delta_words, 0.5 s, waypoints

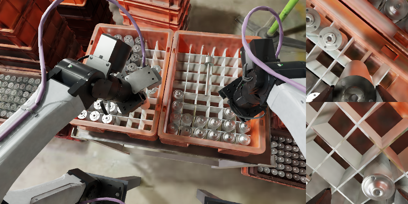R 189 549 191, -2 99 15, 55 14 -82, 54. L -87 503 207, 33 92 20, 49 1 -87, 33. Camera 666, -9 93 35, 100 10 0

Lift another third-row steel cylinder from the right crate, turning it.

R right 1 down 8 near 15 tipnear 4 ccw 1 tipright 1 close 1 L right 11 up 12 away 11 tipaway 3 ccw 1 tipright 3 close 16
